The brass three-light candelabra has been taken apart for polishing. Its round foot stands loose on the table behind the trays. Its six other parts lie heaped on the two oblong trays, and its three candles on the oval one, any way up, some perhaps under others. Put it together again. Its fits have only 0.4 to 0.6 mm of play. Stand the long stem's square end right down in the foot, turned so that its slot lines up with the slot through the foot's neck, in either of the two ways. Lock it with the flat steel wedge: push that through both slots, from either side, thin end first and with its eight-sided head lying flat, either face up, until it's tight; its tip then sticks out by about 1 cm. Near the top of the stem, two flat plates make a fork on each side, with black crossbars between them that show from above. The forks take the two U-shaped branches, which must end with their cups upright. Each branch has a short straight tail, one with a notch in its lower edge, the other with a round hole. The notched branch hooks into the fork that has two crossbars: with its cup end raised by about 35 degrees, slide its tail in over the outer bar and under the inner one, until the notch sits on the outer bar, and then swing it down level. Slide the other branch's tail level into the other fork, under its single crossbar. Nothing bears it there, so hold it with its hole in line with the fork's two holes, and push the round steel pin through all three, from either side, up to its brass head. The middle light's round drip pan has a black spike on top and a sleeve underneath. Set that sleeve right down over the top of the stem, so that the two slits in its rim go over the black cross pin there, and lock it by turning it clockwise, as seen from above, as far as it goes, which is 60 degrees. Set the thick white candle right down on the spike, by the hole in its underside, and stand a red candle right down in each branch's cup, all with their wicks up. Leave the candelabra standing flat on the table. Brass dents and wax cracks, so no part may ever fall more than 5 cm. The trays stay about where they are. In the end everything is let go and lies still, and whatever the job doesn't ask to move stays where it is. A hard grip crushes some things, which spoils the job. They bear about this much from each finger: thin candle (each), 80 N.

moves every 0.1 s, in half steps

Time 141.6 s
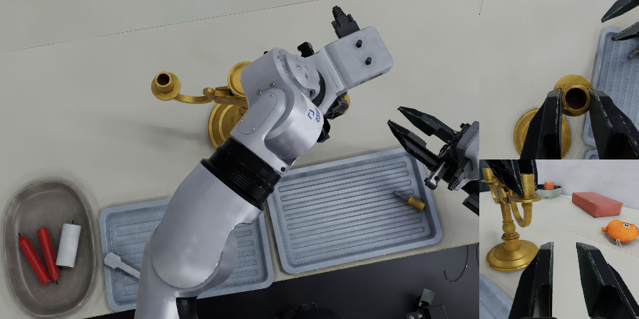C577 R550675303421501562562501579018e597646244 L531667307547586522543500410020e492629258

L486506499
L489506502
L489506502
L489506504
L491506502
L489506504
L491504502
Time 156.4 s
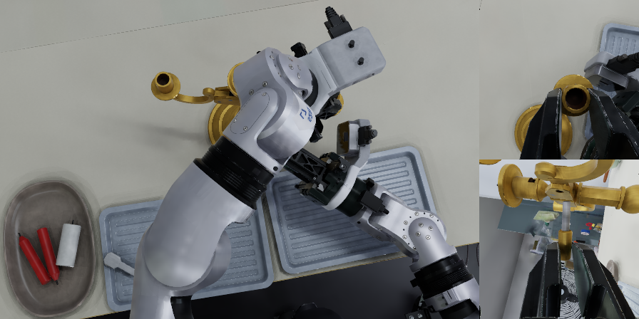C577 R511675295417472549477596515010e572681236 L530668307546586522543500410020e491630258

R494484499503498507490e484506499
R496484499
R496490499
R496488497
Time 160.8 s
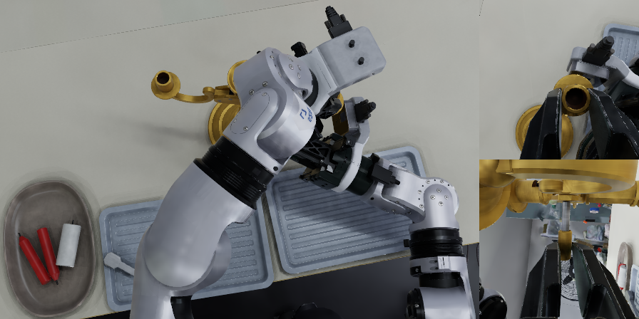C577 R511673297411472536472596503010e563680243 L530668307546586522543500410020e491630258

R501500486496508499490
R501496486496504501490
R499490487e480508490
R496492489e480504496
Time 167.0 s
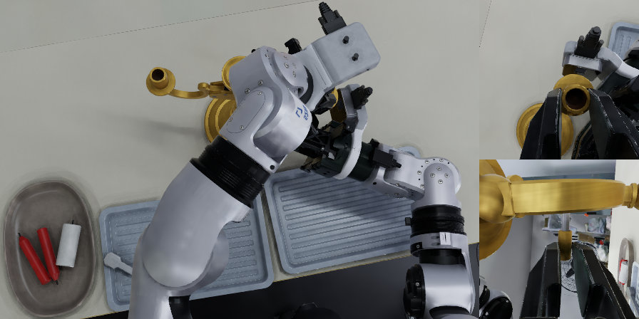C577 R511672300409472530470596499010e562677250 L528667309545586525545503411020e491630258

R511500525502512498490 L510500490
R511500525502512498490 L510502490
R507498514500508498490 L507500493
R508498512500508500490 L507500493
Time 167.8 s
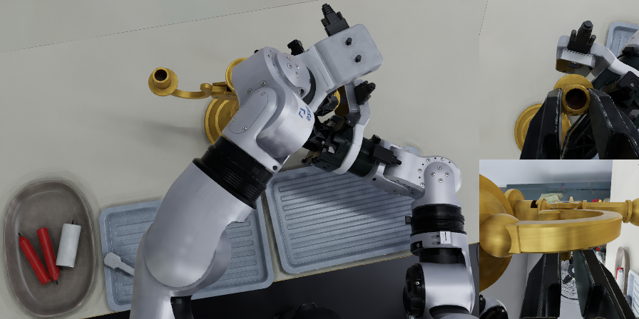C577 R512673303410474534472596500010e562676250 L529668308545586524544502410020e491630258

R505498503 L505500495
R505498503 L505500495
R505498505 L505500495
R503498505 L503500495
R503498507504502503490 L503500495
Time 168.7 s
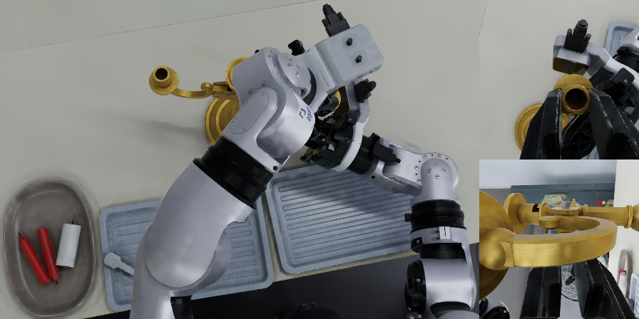C577 R512673304411471534469595501010e563675252 L529667308545586524544502410020e491630258

R500500510 L503500495
R500502508 L503500495
R500502508 L505500495
R498502508 L505500495
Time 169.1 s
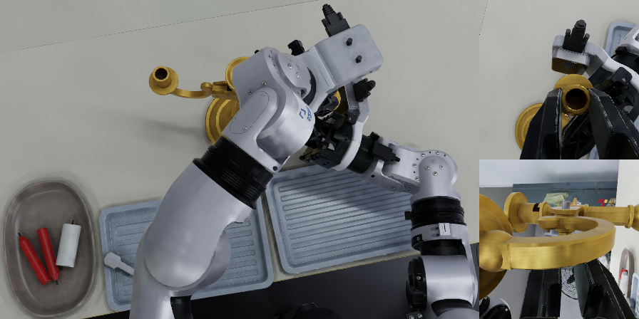C577 R512673304411470533468595501010e563675253 L529667308545586524544502410020e491630258

R498500510 L505500495
R498498510 L505500495
R498496508 L505500495
R500496508 L505500495
R502498509 L505500495
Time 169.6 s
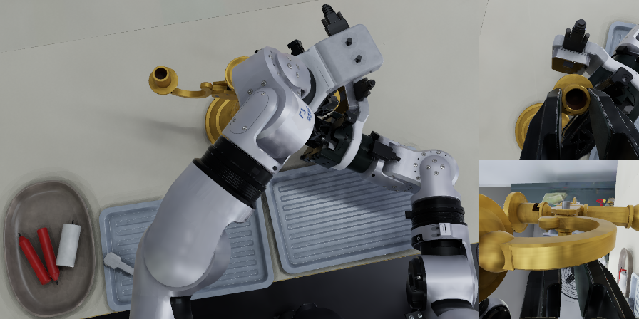C577 R512673304410471533469595501010e563675253 L529667308545586524544502410020e491630258

R502500509 L505500495
R502502509 L505500495
R502500509 L505500495
R500500508 L505500495
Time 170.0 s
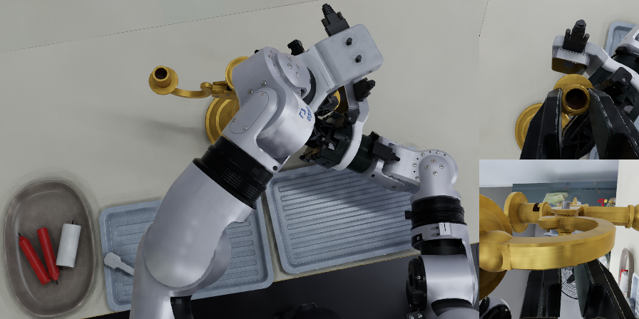C577 R512673304411470533469595501010e563675253 L529667308545586524544502410020e491630258

R500500508 L505500495
R500500508 L505500495
R500500508 L505500495
R500500508 L505500495
R500500508 L505500495
R500500508 L505500495
R500500508 L505500495
R500500508 L505500495
R500500508502504498514 L505500495
R500500508502504498513 L505500495
R499500506502502498510 L505500495
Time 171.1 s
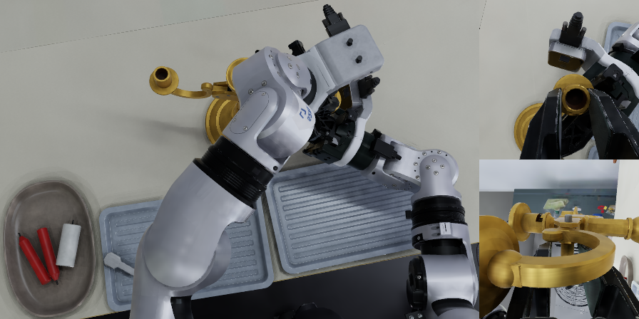C577 R513673306412469536469595504021e563675253 L529667308545586523544502410020e491630258

R493502493
R493502494
R495502495
R495502495
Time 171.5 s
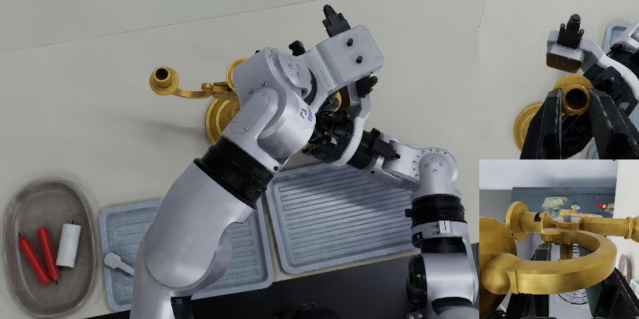C577 R512673306411470535469595504021e563674253 L529667308545586523544502410020e491630258

R499502496
hold
hold
hold
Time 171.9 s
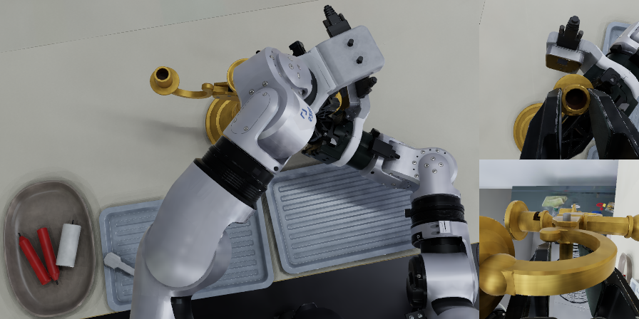C577 R512673305411470535469595503021e563674253 L529667308545586523544501410020e491630258

L502500500500502498514
L500500500500502498512
L497502504502500500509
L491504506
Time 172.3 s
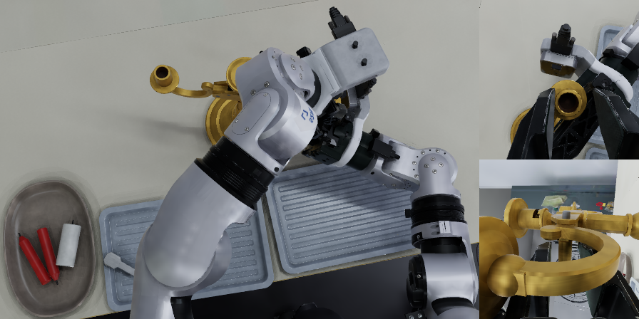C577 R512673305411470534470595503021e563674253 L531667307547586521541500409031e491630258

L491504506
L491504504
L491504504
L495502503
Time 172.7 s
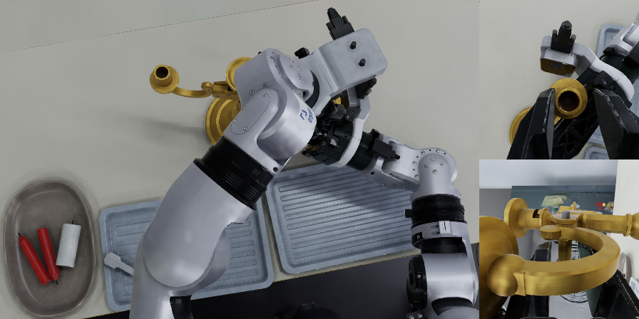C577 R512673305411470535470595503022e563674253 L530667307547586521542500409031e491630258

L495500503
L495500503
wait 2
R509504496 L492490498
R518508490 L487478495
R535512481502500498500 L474458488
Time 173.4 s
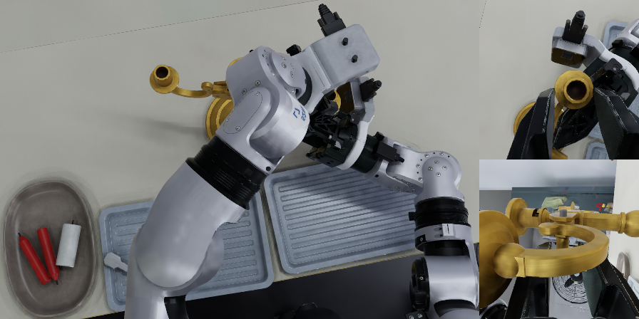C577 R514674304411471535470595503022e564675252 L527665307546586523544501410031e488629258

R542512474507498497500 L467444483498500498500
R539506471513500495500 L451442480497494495509
R529502469516498493500 L448450477495492493509
R518498471518498493500 L451458478496492491505
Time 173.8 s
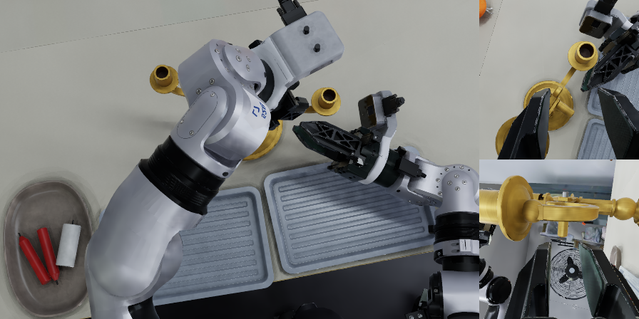C577 R521675300411470534472595509022e569677248 L517657306545585526550500413039e479625256

R513492476522500490500 L451464478496490491500
R505490475525500489500 L443468480496486489500
R505486475527500487500 L437472481496484489500
R505486476529500488500 L435478478494484489500
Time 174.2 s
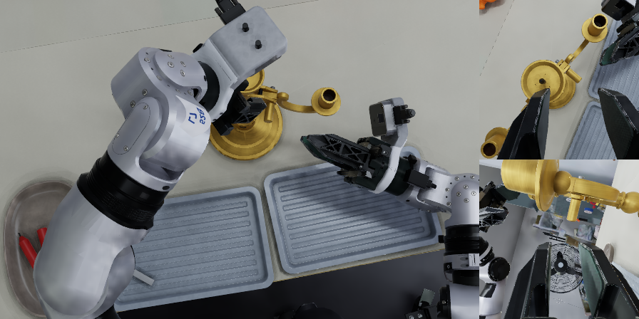C577 R523674295409471530477595522022e572678244 L504651303546584530559496419039e469623253

R503488476530502486500 L435482478494482491500
R503488476530502486500 L433486478494482491500
R502486478529502488500 L433492476494480491500
R504486482529502488500 L434496474493480493500
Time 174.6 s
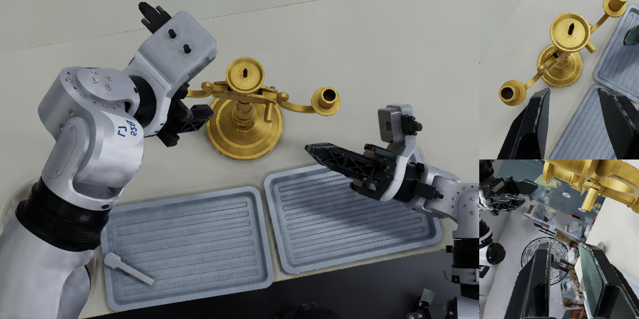C577 R523671291407473526484591538022e574678241 L490650300544583533569492429039e461623248

R503488484527502487500 L436498475493480493500
R503490486528502485500 L436504475493480494500
R502490488530502486500 L434512472493478496500
R502490488527502487500 L440516473493480496500
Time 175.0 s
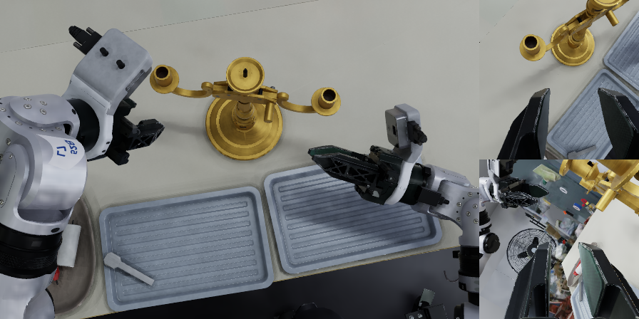C577 R524669289406475522490584553022e576678239 L476651295540584536579488440039e454624242

R502490490527502487500 L443520470494480499500
R504490491530502486500 L443526470494478501500
R504492493530504486500 L447526471494480501500
R503492495528504485500 L453530472493480503500
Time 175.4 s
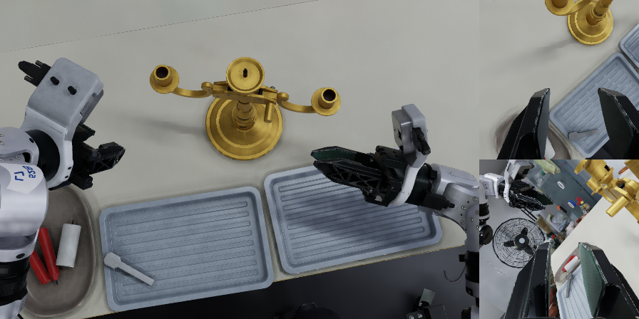C577 R524667288404479519496575566022e578677238 L465657290534587537587486453039e449626235

R503490496527504487500 L451536469493480503500
R503492496527502487500 L455538468493480505500e481508465
R502492500527502487500 L460542467493480505500e483508466
R502492502528504485500 L466550464491482506500
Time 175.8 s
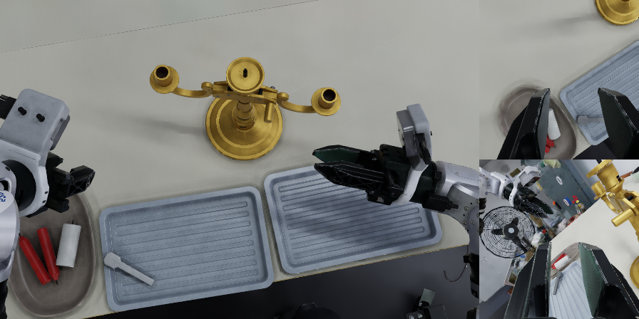C577 R524665287403482517502564577022e579676238 L455665284524590536593488466039e445628229

R501492504527504487500 L468556465489482506500
R501488504529504488500 L470552467493482507500
R501490506530504486500 L472554468492482509500
R503488507530504486500 L476554468492484509500
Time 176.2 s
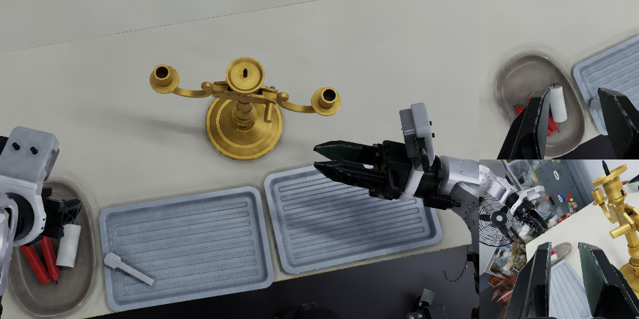C577 R524663287402486515506552585022e580676239 L449676277516594530597491477039e443633225

R502488511530502486500 L481552472494486509500e493512476
R501488513529502488500 L483554472494486509500e494508478
R499490514527504487500 L491554474494488507500
R502496511518504491500 L500540482493492503500
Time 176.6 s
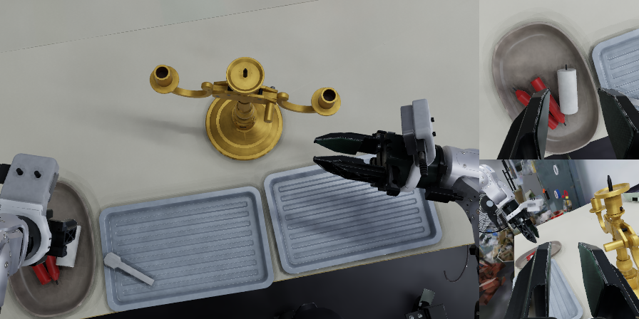C577 R524661289401491514509536593022e581674241 L445687270505597525599498487039e442636222

R501496513520504490500 L500530488497494504500
R501494515522504490500 L499526494499494504500
R500492518523504488500 L502530490498494502500
R503494517518504490500 L503522495498496500500e499498496
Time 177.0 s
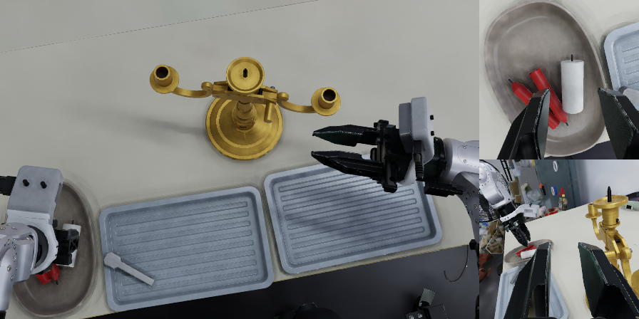C577 R523659290401494513511524596022e581673243 L444692268501597522600501490039e442638221

R502496519520504490500 L504512499e500490498
R502496519520504490500 L505508497
R502494521522504490500 L503506496
R505496517518504491500
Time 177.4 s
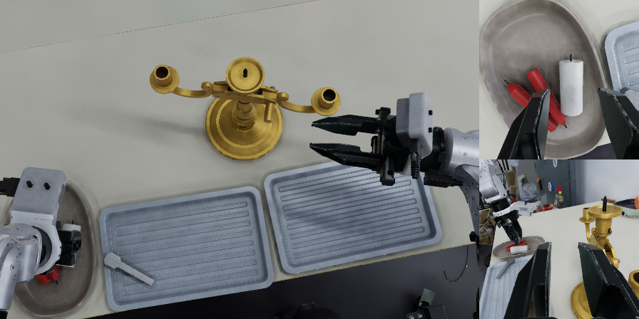C577 R523658292401497513512512599022e581671245 L444694268501598521600501490039e442637221

R505494517518506491500
R504494519520506490500
R503494517516504491500
R504498511509504496500
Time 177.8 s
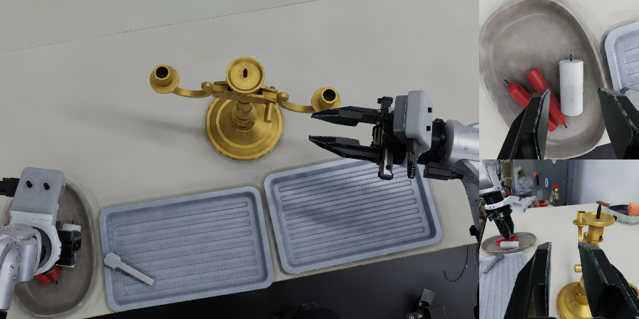C577 R522656294401500513513502599022e581670247 L444694268501598522600501491039e442636221

R505502507
R505502507
R505502507
R505502507
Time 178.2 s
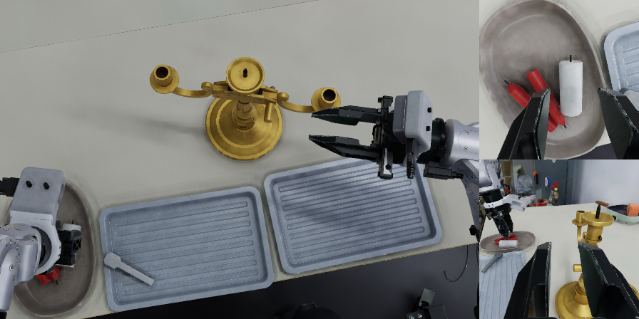C577 R522657294401500513513501599022e581670247 L444693268501598522600501491039e442636221

R505502505
R505500505
R504500503
hold
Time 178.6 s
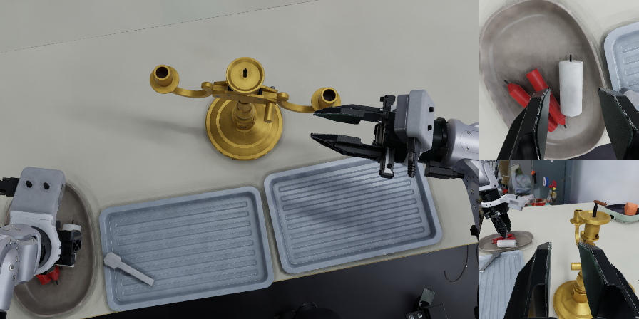C577 R523657295401500515515501599022e581670247 L444694268501598522600501491039e442637221

hold
hold
L500510502502500500490
L499520504506500501490
L500528508506502501500
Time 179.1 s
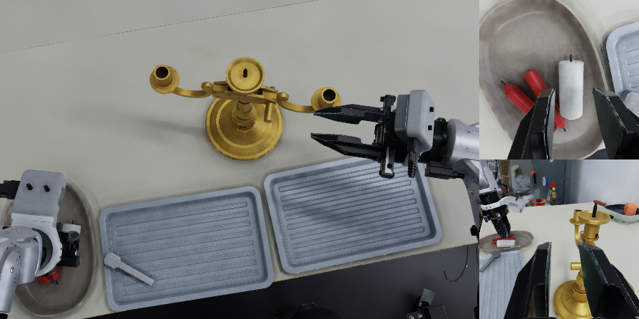C577 R523657295401500515515501599022e581670247 L444696268502597523600500492030e442637220

L500528512508502502504
L498524510506502501505
L499524506
L498520508
